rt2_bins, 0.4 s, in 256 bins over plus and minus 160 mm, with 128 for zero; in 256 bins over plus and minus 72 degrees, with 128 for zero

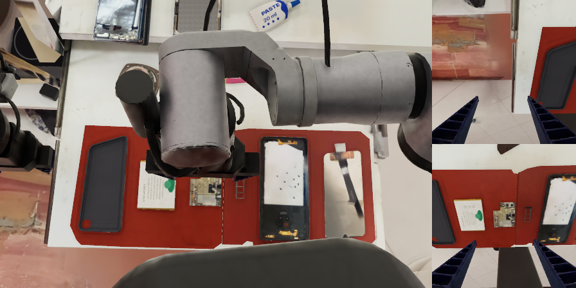R 290 -6 109, 0 -1 -100, -13 -99 1, 90. L 339 282 77, 0 0 -100, -14 -99 0, 78. Camera 140 -8 833, 26 -3 -96, -11 -99 0

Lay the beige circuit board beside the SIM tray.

1 128 128 128 128 128 128 33 128 128 128 128 128 128 61
